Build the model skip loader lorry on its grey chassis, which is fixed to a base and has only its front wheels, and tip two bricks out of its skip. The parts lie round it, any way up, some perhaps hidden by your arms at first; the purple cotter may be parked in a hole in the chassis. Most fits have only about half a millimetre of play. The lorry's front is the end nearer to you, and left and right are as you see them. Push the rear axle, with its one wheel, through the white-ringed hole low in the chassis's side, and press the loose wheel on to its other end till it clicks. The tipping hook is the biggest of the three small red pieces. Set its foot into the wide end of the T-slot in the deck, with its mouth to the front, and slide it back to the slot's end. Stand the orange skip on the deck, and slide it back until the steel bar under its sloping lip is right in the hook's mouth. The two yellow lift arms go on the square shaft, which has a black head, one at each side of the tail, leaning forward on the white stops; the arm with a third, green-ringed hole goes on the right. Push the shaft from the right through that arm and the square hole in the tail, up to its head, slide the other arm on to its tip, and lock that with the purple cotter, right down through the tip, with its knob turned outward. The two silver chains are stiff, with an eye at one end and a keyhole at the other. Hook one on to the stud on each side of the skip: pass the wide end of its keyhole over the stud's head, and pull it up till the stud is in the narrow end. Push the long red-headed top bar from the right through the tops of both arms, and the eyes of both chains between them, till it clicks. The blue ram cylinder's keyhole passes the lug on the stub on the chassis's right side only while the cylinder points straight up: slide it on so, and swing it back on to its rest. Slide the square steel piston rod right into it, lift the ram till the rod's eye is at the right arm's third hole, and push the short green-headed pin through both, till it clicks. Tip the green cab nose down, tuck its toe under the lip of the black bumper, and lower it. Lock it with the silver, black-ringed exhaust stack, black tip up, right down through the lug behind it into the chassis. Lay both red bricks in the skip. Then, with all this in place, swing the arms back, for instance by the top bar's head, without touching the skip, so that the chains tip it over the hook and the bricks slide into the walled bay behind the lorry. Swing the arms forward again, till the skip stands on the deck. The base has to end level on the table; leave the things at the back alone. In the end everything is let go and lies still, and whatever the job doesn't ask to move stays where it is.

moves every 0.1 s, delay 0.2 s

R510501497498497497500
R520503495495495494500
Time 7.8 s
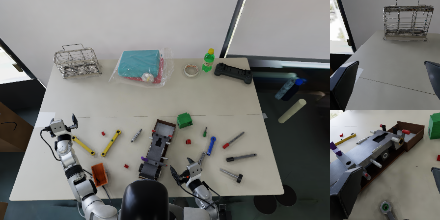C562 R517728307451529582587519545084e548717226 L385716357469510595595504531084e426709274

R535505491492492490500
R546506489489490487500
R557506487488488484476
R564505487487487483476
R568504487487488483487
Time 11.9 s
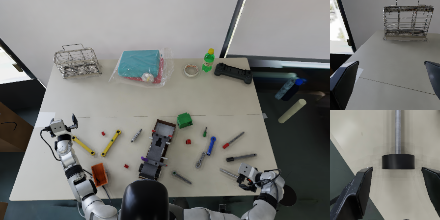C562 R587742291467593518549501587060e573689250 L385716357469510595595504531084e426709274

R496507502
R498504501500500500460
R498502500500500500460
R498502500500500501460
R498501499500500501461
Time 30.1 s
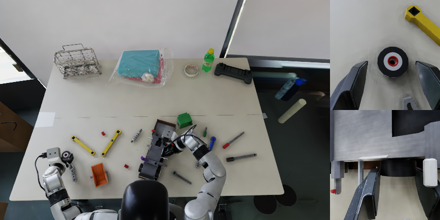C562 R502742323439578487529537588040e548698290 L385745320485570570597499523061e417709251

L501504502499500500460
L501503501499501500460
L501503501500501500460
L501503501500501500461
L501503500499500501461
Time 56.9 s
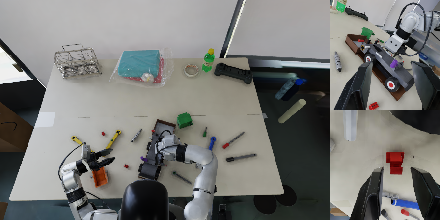C562 R518743320526597500499500600034e537685298 L450714312591498541536453419048e427720254

R501503498499501500466
R501503498499501500481
R501502498499500500487
R501502498499500500487
R501502497499500500487
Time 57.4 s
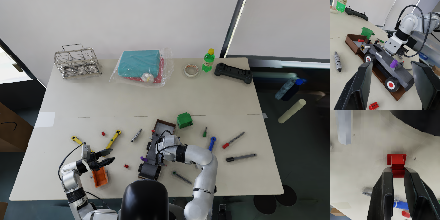C562 R519744320526597500500500600014e537685298 L450714312591498541536453419048e427720254

R501502498
R501502499
R501502499
R501502499
R501502498
R501502499
R501502499
R501502499
R501502498
R501501499
R501502499
R501502499
R501502499
R501490498
R500477499
R490462503500486500490
R480455509500472500490
R474461509499461499490
R472468510499456499490
R471475513500456500490e493473497
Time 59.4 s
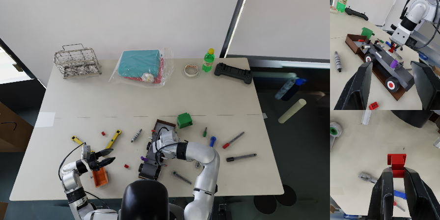C562 R515732322525597505480500598014e537676298 L450714312591498541536453419048e427720254

R471479514501456500490e492477497
R470486513500457500490
R468491512499455500490
R472495514501459500490
R475498514502464500490
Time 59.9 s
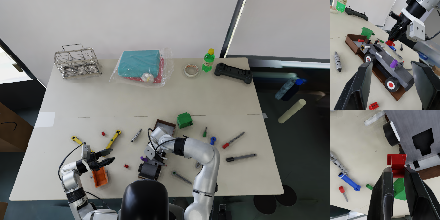C562 R502724326516597517424501565014e534667298 L450714312591498541536453419048e427720254

R483509510502477500490
R491518507502487500490
R498512506502495500490
R499503505503498500490
R499497504
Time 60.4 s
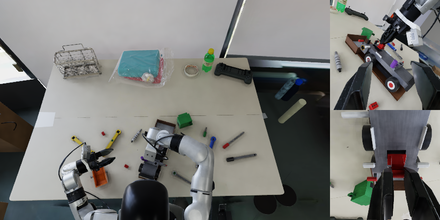C562 R494728329507597521404500529014e530670299 L450714312591498541536453419048e427720254

R500497503
R500497503
R500496503
R500496502
R500497502
R500497502
hold
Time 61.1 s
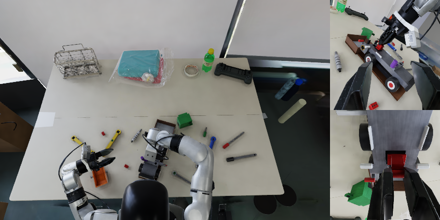C562 R494729330506597523404499528014e530671299 L450714312591498541536453419048e427720254

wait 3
R500500500498500494490
R501501500496500489490
R501502500495501486490
R505503499495502485490
R504504500497502490490
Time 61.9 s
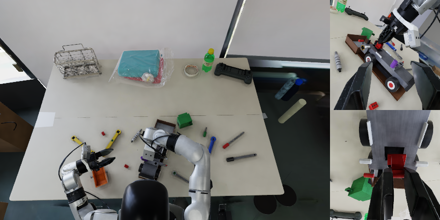C562 R493728331514596523404507527014e526671299 L450714312591498541536453419048e427720254

R504505500498502495490
R503506500
R502508498e496498499
R502507497e497497499
R501505498
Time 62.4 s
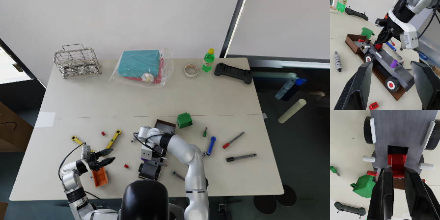C562 R494729331525595520406518528014e520672299 L450714312591498541536453419048e427720254

R501504498
R501503498
R501503498
R501503499
R501502499
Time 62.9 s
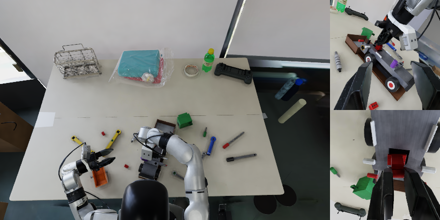C562 R494730331525595520406519528014e520671299 L450714312591498541536453419048e427720254

hold
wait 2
R499501499
R498501500
R497501500
R497500501
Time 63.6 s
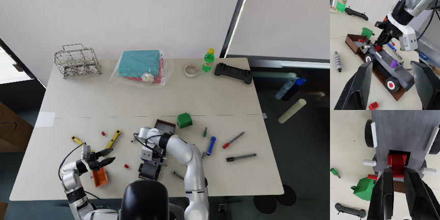C562 R494730331525595519406519528014e519671299 L450714312591498541536453419048e427720254

R497500501
R497500501
R498500500
R499500500501500502490e499494499
R499500500502500504490e504491499
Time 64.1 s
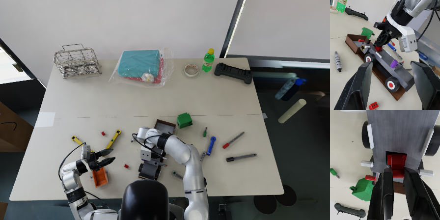C562 R493731331526595519406520528014e518672299 L450714312591498541536453419048e427720254

R500499501503500506490
R500500501503500508490
R500500500503499508490
R501500500504499510490
R502500499505499511490
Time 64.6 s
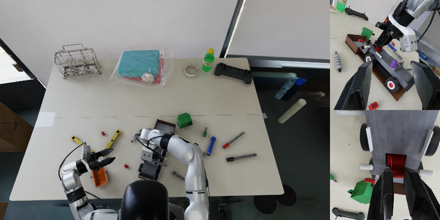C562 R494731330519596520405512529014e521669299 L450714312591498541536453419048e427720254

R500500499504499508490
R498500500502499504490
hold
hold
hold
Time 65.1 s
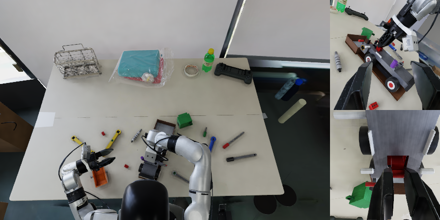C562 R495731330508597524404501529014e527668299 L450714312591498541536453419048e427720254

hold
hold
hold
hold
hold
R501499500500500499514
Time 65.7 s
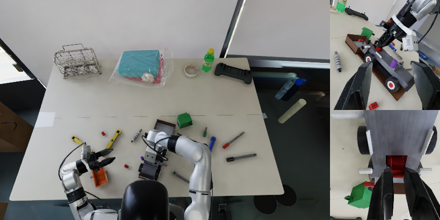C562 R494731330507597524404500529014e527668299 L450714312591498541536453419048e427720254

hold
hold
R500500500500500500491
R500500500500500500491
R500500500500500500495
hold
